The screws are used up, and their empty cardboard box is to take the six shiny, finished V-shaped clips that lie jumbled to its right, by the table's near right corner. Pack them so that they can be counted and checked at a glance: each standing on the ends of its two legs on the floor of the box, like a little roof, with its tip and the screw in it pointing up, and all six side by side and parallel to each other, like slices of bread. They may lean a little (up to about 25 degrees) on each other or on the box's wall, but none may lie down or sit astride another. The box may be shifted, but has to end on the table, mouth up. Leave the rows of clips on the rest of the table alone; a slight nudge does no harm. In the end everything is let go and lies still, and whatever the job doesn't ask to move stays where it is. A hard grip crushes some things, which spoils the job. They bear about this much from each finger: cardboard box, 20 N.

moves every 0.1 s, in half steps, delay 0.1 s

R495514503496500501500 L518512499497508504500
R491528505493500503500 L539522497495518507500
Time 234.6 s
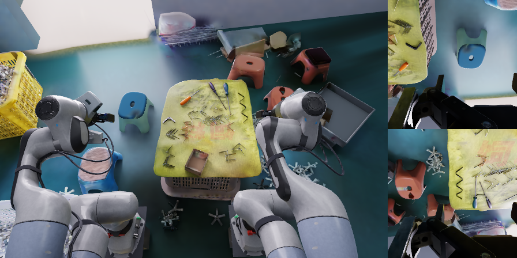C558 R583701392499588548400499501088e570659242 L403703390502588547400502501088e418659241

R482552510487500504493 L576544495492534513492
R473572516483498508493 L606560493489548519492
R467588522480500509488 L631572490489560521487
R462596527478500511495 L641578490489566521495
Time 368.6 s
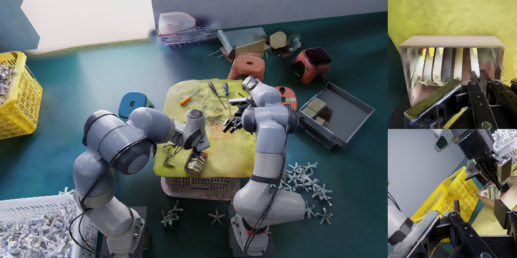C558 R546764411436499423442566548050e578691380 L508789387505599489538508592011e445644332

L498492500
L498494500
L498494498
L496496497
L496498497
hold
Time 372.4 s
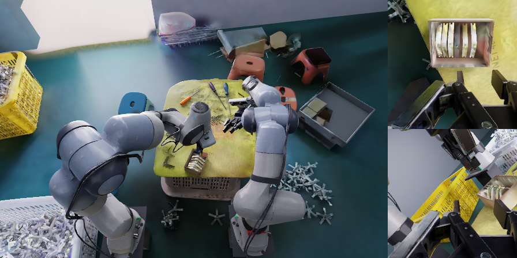C558 R546764411436499423442566548050e578691380 L511764380503600496537502593046e434636316

L502506500507502507500
L501504508507502505500
L500502512508502503500
L500502512508502503500
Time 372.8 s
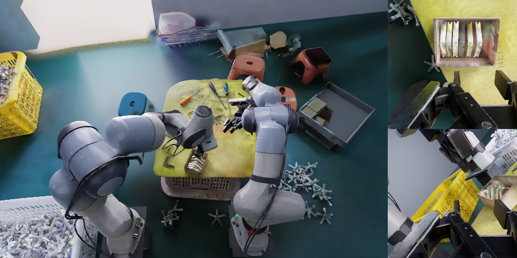C558 R546764411436499423442566548050e578691380 L512765378501600497537502593051e434636315

L500502512508502503500
L501502508506502503500
L503502505
L504504503
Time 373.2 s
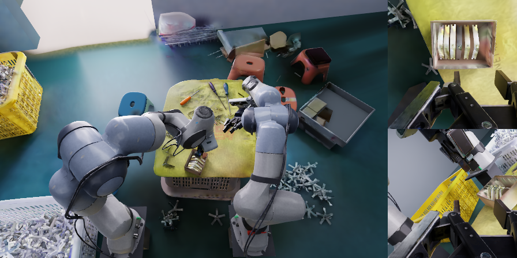C558 R546764411436499423442566548050e578691380 L512765379500600500537500593051e434636315

L501504504
L499504504
L499504504
L502504502
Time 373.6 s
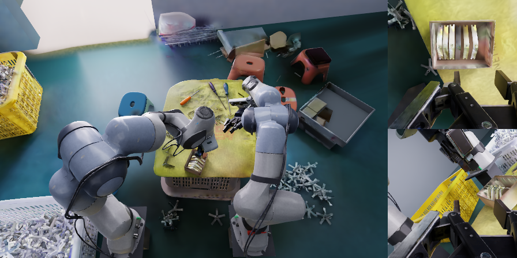C558 R546764411436499423442566548050e578691380 L512765380500600500538500593051e434636315

L502504500
L502504500
L502504500
L502504500
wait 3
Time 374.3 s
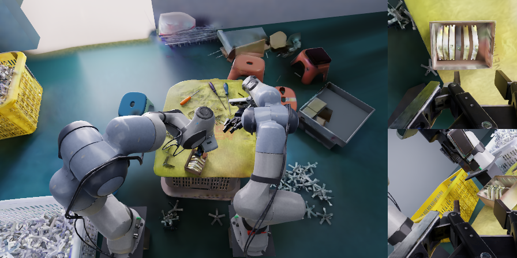C558 R546764411436499423442566548050e578691380 L512765380500600500538500593051e434636316

hold
hold
hold
hold
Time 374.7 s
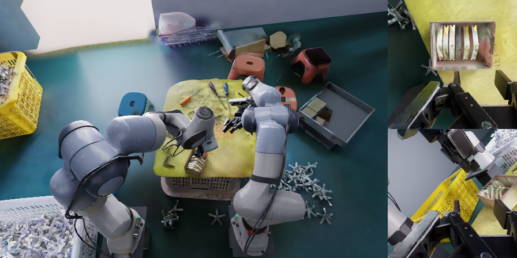C558 R546764411436499423442566548050e578691380 L512765380500600500538500593051e434636316

hold
hold
hold
hold
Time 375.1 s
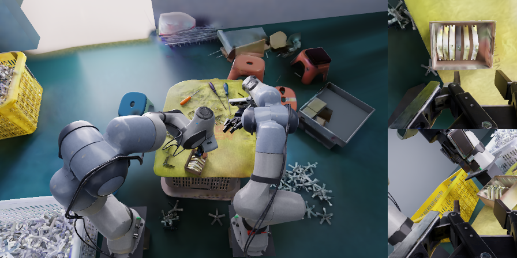C558 R546764411436499423442566548050e578691380 L512765380500600500538500593051e434636316

hold
hold
hold
hold
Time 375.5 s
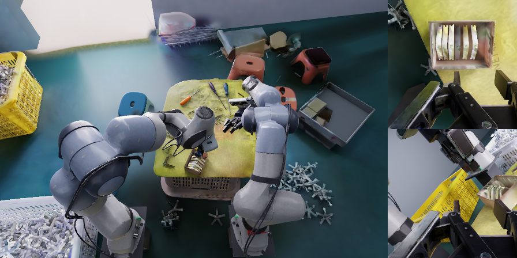C558 R546764411436499423442566548050e578691380 L512765380500600500538500593051e434636316

done
